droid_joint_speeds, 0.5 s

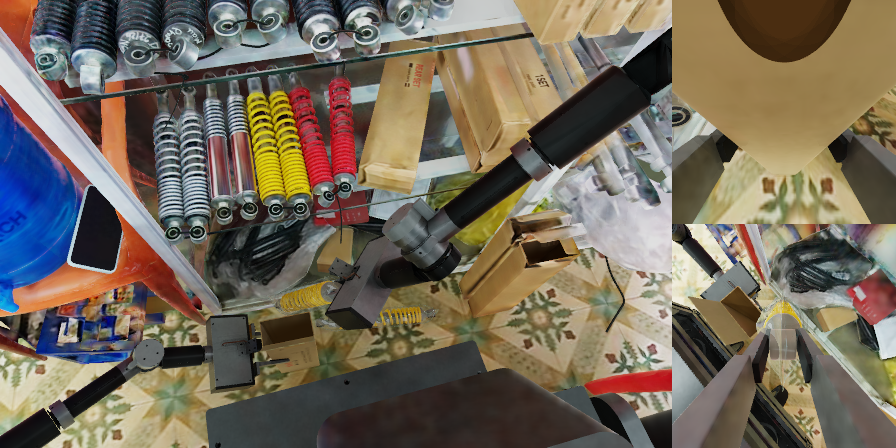R joints 28 97 -34 -110 71 34 86, 340 -19 446, 28 39 -88, 72 -69 -8, 21. L joints -99 -54 154 -96 -96 32 86, 320 116 183, -4 -88 -47, -100 5 0, 52. Camera 93 44 1210, 44 -11 -89, -24 -97 0

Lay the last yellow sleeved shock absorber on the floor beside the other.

[-0.05, 0.17, -0.77, -0.06, -0.61, -0.79, -0.60, 0.88, 0.00, 0.00, 0.00, 0.00, 0.00, 0.00, 0.00, 0.49]
